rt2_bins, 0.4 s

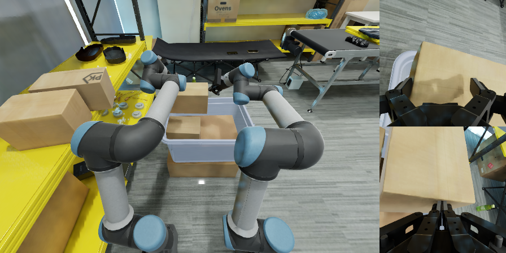R 743 -33 693, 51 53 -68, 83 -8 56, 1. L 766 210 704, 48 -31 -82, 9 -92 39, 85. Camera -120 77 1240, 69 3 -72, 2 -100 -2

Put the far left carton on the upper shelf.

0 128 128 129 129 126 127 255 128 128 129 129 128 129 0
